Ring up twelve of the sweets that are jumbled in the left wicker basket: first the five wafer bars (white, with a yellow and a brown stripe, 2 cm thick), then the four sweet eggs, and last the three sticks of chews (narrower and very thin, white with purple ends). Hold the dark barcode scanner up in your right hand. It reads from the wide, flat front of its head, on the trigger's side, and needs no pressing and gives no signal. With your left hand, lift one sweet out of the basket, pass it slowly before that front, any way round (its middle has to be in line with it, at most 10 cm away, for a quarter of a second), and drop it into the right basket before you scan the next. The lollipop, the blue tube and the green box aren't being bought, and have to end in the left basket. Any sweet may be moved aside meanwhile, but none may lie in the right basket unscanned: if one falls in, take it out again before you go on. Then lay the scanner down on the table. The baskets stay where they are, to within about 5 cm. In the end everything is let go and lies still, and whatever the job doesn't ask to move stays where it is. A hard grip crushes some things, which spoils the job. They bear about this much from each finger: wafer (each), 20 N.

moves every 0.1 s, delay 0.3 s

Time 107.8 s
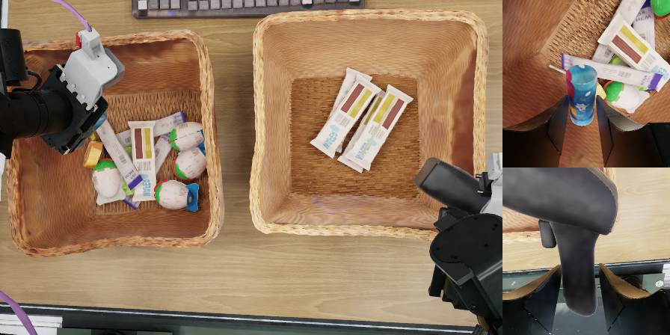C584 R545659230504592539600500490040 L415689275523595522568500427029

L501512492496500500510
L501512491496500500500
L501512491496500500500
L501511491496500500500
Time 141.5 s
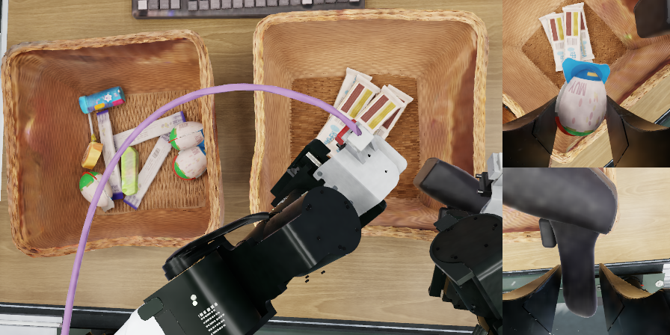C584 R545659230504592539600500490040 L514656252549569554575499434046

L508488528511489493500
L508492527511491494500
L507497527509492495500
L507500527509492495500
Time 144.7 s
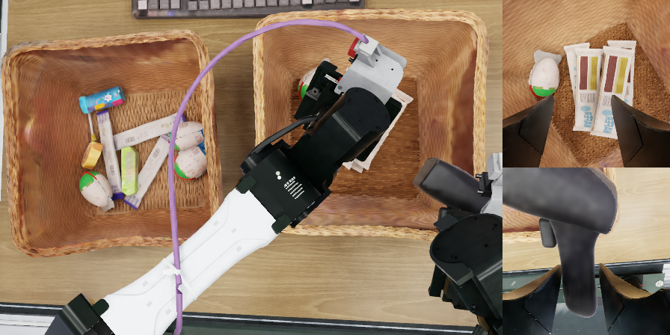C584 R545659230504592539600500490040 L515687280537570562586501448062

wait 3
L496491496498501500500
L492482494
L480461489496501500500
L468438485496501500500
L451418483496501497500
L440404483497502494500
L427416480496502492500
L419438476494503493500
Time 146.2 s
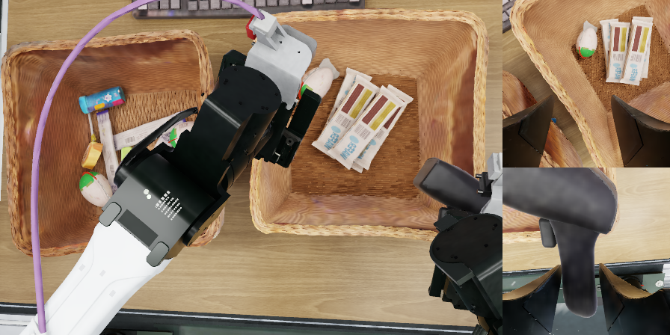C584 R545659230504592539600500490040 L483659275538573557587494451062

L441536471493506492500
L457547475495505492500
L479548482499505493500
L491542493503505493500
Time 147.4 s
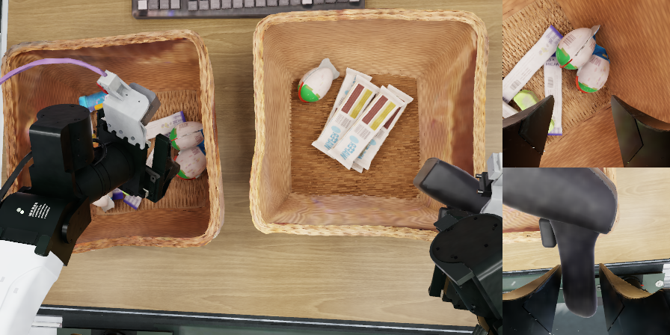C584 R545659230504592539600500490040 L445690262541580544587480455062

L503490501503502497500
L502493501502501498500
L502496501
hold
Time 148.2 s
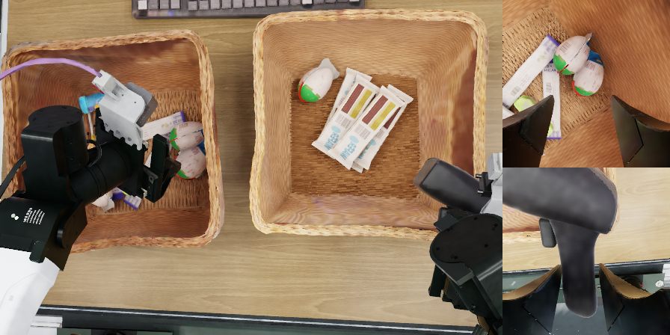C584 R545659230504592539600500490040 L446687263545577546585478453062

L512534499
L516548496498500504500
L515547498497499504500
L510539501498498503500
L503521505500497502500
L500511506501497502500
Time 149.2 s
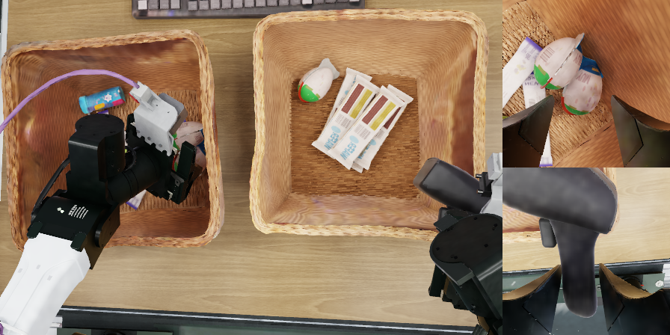C584 R545659230504592539600500490040 L451700262545577545584480450062

L499510497497498502500
L499508497498499501500
L500504497
L500501498
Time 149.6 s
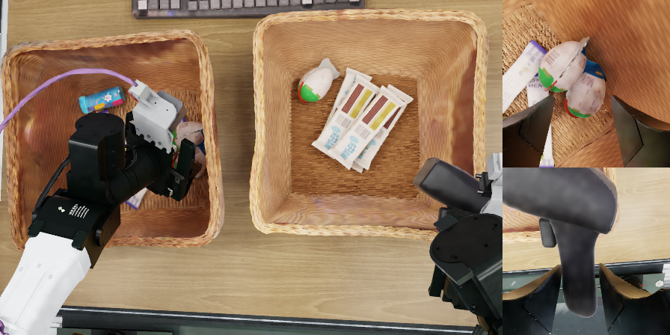C584 R545659230504592539600500490040 L451702263543578546586481452062

hold
L501498500
L501498501
L501498500
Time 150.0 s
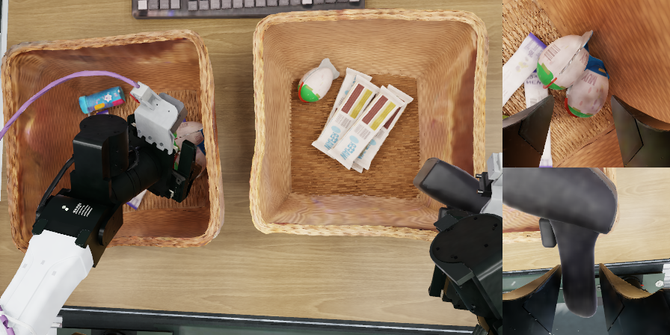C584 R545659230504592539600500490040 L450703262542579545586481453062

L501498500
L501498500
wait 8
L501502500
L502505500500499500500
L502507500
L502508500
L501510501
L500511501
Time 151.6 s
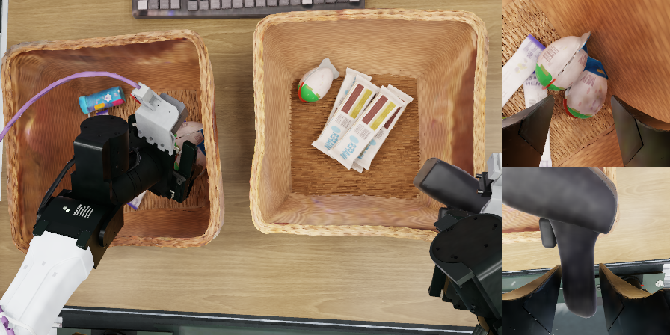C584 R545659230504592539600500490040 L451703262543578545586481452062

L500513501
L500515501499498501500
L500516501498498502500
L500517500498497502500
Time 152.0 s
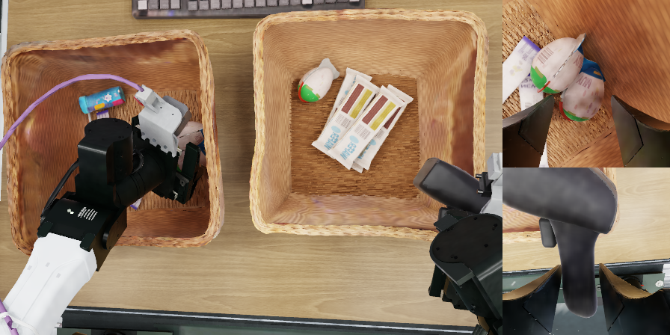C584 R545659230504592539600500490040 L452704262544577546585481451062

L499517501498497502500
L498515501498497502500
L498516502499497502500
L499516502499498501500
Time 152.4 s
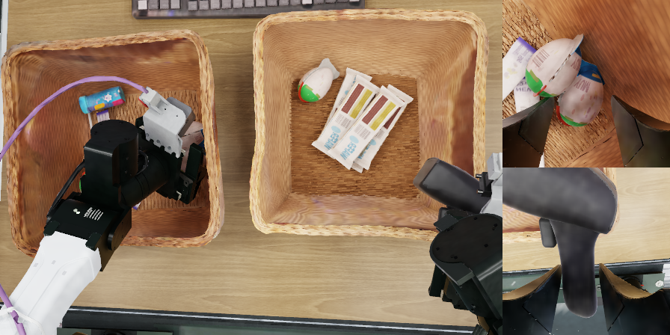C584 R545659230504592539600500490040 L453706261543577547586481452062

L500515501
L499513501
L498510502
L499509501498498501494
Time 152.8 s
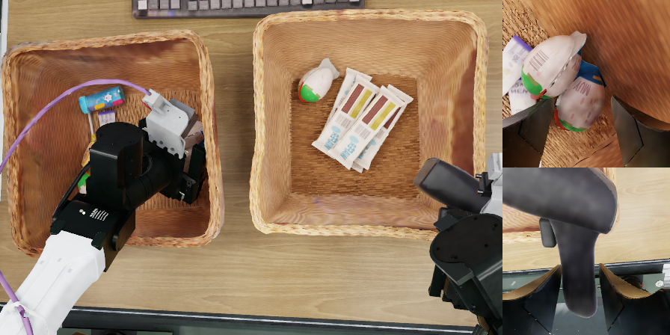C584 R545659230504592539600500490040 L453709261543577547586481452062

L499509501498498501494
L499509501498498501488
L498508500498498502488
L498505499499499501488
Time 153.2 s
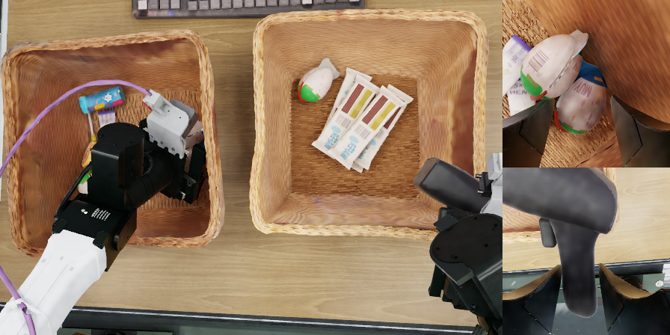C584 R545659230504592539600500490040 L453709262542577548586481453056

L498503499499499501488
L498503499499500501494
L498503499499500501494
L498503499499500501494
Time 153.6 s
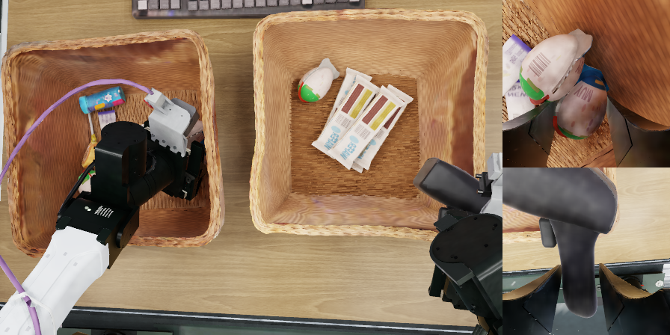C584 R545659230504592539600500490040 L453710262542577547587481454050

L498503499499500501504
L498503499
L498503499
L499503499
L499503499
L498503499
L498503499
L498495500
L497487500
L494474501
L491461501500500502500
L485445503504501503500
L480431508508501504500
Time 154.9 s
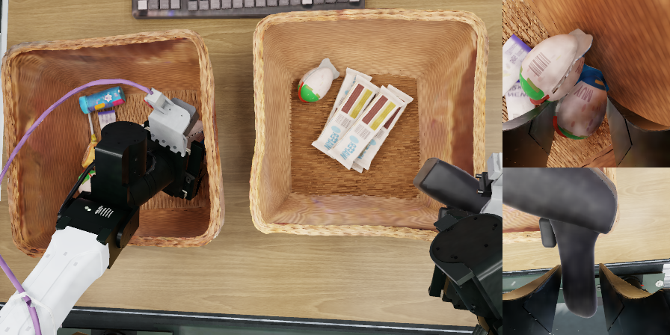C584 R545659230504592539600500490040 L453710262541578546587481454050

L478437508509501504500
L480450505506501504500
L487471499503502503500
L491483497
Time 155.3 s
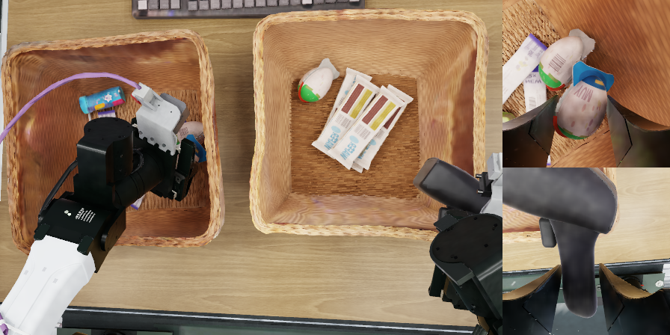C584 R545659230504592539600500490040 L449694264539577551588486454050

L494485498
L495483501
L496482503503501500500
L496482504504500500500
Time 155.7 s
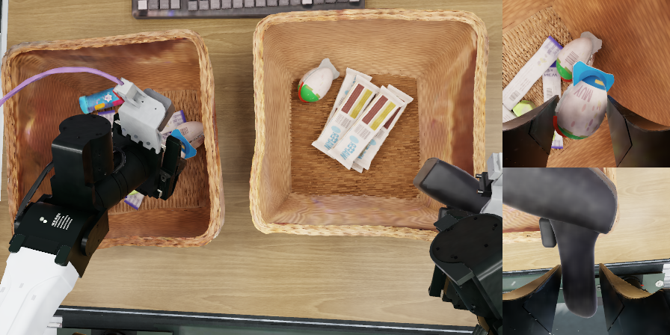C584 R545659230504592539600500490040 L447693263538579549588487453050

L498482505504500500500
L500486504504501499500
L500493502
hold
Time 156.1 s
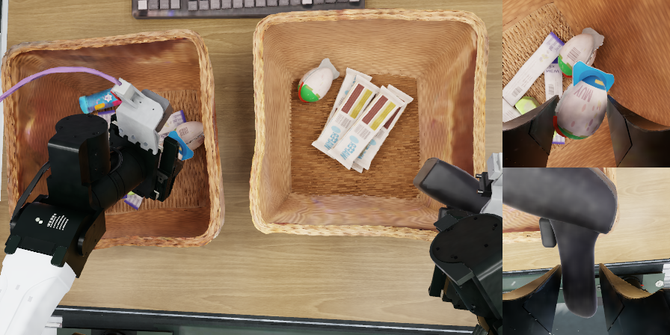C584 R545659230504592539600500490040 L446690263537577551588489453050

L501503499
L502502499
L503502499
L502502499
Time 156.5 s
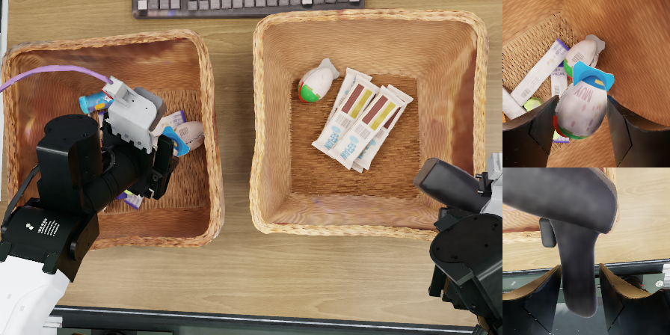C584 R545659230504592539600500490040 L446688264537577552588490453050

L502502500
L501502500
L501502500
L500502500
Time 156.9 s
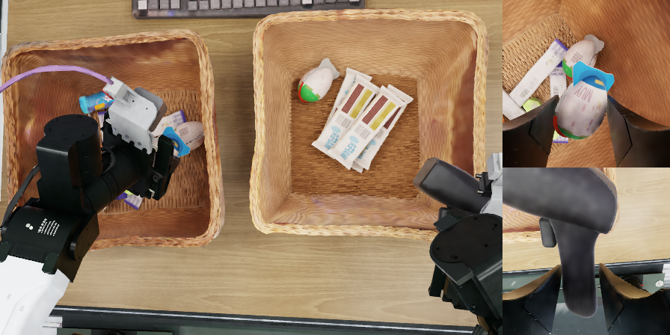C584 R545659230504592539600500490040 L446688264538576552587489452050

L500502500
L500502500
L500502500
L500502500
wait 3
L502490500
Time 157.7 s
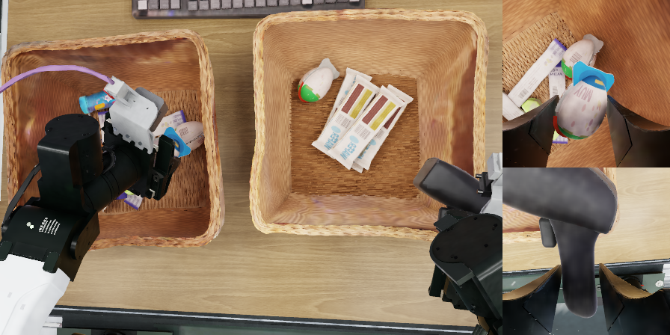C584 R545659230504592539600500490040 L446688264538577551587488452050

L504480499501500500500
L510455498503500500500
L516432496505501499500
L531419494507501499500
L541417490508500499500
L557436487506498500500
L565456487504496501500
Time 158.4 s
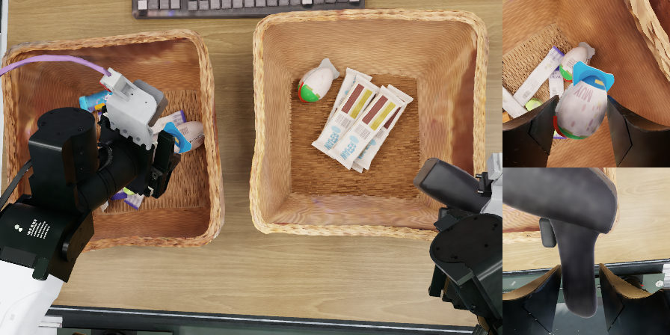C584 R545659230504592539600500490040 L451673266541574554586490449050

L571473490504493502500
L572483497504491502500
L573488501506489502500
L573486504508489501500
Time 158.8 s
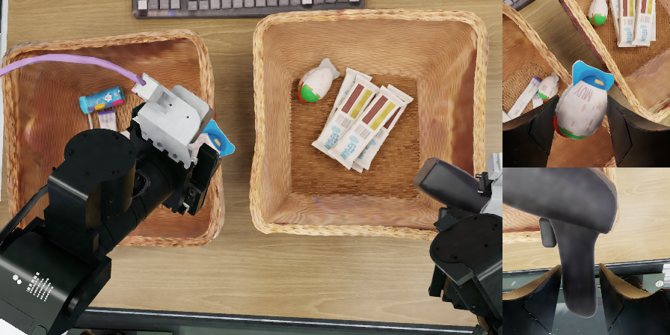C584 R545659230504592539600500490040 L475653261547567557581492442050

L570485506510489500500
L568485508511490499500
L551493513510490499500
L537499517509490498500
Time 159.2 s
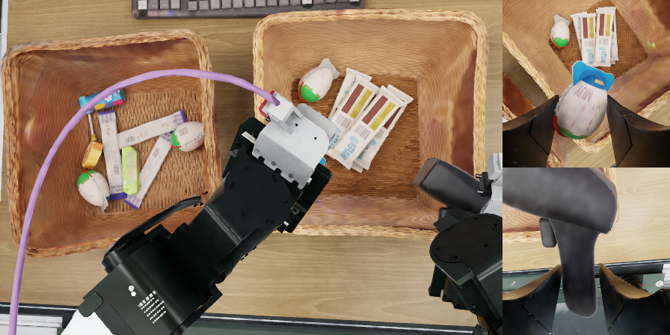C584 R545659230504592539600500490040 L506652258546566560581497441050

L518504519507491498500
L508502520506492497500
L505497519506493496500
L504497518506494496500
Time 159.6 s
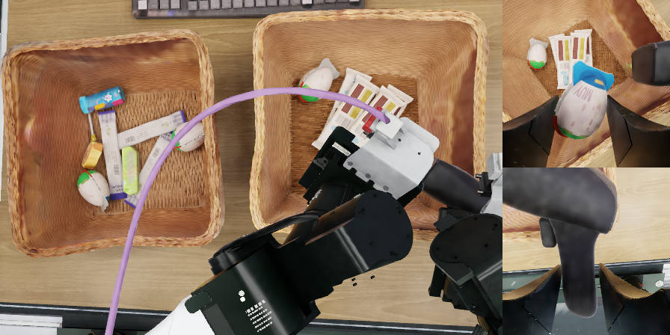C584 R545659230504592539600500490040 L518656258543564563582501443050

L503501519505494497500
L502505519504494497500
L502508519504495498500
L502509518504495498500
